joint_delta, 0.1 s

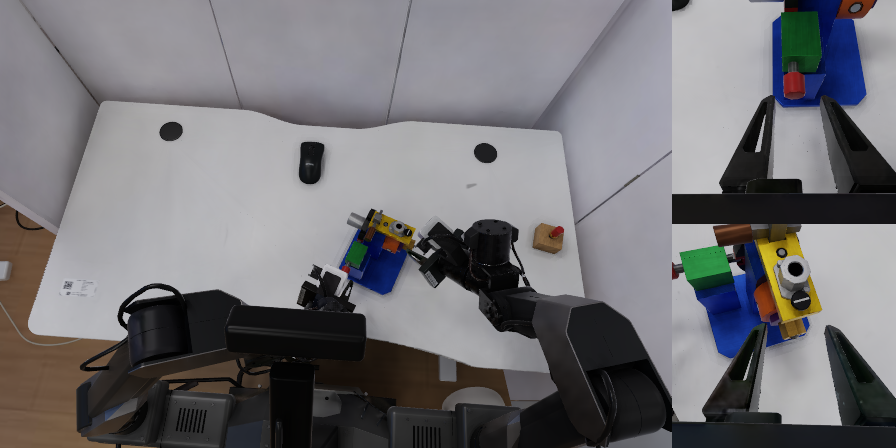R joints 16 95 -32 -25 19 -32, 333 -181 159, 55 53 -65, 76 -63 14, 43. L joints -69 124 -45 -42 42 -25, 259 -34 108, 78 -31 -55, -36 -93 1, 33. Camera 40 -35 947, 37 2 -93, 9 -100 1

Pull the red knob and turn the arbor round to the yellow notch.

R464526572378552412501 L500500500500500500501
